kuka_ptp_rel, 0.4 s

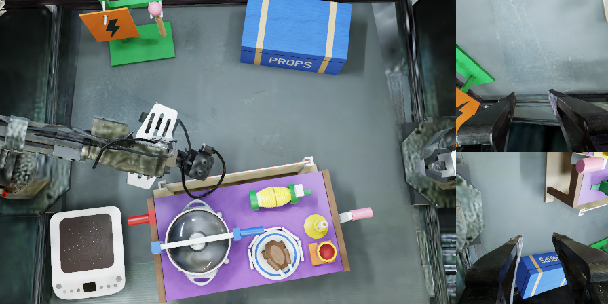R joints 50 -60 48 -19 86 -47, -42 -334 226, 0 41 -91, -13 90 41, 34. L joints -7 3 20 20 85 7, 47 183 144, 37 25 -90, -89 37 -26, 38. Camera -163 12 949, 21 1 -98, -2 -100 -1

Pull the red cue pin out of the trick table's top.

R: PTP_REL {A1 -0.37, A2 3.69, A3 2.13, A4 1.03, A5 -3.17, A6 -14.60}
R: GRIP(35.1)
L: PTP_REL {A1 -5.91, A2 -7.80, A3 5.32, A4 -6.62, A5 -6.74, A6 -14.07}
L: GRIP(38.4)
